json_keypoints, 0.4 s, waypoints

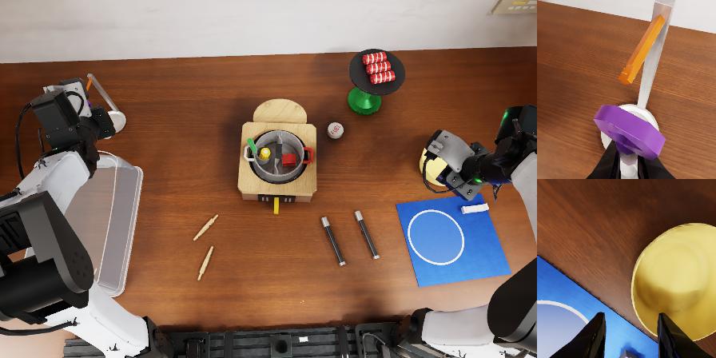R 331 -374 107, 31 7 -95, 71 -68 19, 33. L 512 415 117, 78 21 -59, 28 -96 2, 11. Camera 67 26 796, 36 -1 -93, -4 -100 0
{"right": {"points": [293.3, -382.0, 220.9, 311.7, -355.8, 102.2, 349.7, -391.9, 112.1]}, "left": {"points": [418.5, 389.2, 187.3, 516.5, 399.8, 117.1, 507.9, 429.9, 116.6]}}

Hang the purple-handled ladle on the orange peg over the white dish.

{"right": {"points": [295.0, -387.0, 205.6, 313.5, -362.9, 86.4, 351.5, -399.5, 97.1]}, "left": {"points": [428.6, 394.1, 182.5, 524.7, 415.4, 113.1, 518.4, 434.4, 113.1]}}
